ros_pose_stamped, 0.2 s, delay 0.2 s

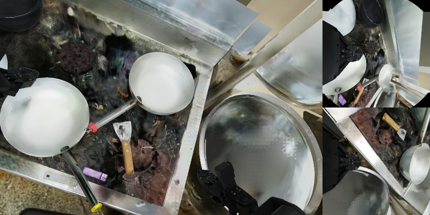R 352 -335 21, 46 26 -85, 65 -75 12, 0. L 453 263 192, 65 -40 -65, -53 -85 0, 0. Camera 150 48 896, 41 -19 -89, 19 -94 29
right_pose: {position: {x: 0.3522, y: -0.3352, z: 0.0209}, orientation: {x: -0.895, y: -0.350, z: -0.274, w: 0.039}}
right_gripper: {position: 0.0000}
left_pose: {position: {x: 0.4532, y: 0.2626, z: 0.1920}, orientation: {x: 0.872, y: -0.250, z: 0.404, w: 0.116}}
left_gripper: {position: 0.0000}

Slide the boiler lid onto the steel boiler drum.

right_pose: {position: {x: 0.3583, y: -0.3593, z: 0.0202}, orientation: {x: -0.896, y: -0.349, z: -0.273, w: 0.038}}
right_gripper: {position: 0.0003}
left_pose: {position: {x: 0.4531, y: 0.2625, z: 0.1920}, orientation: {x: 0.872, y: -0.249, z: 0.404, w: 0.116}}
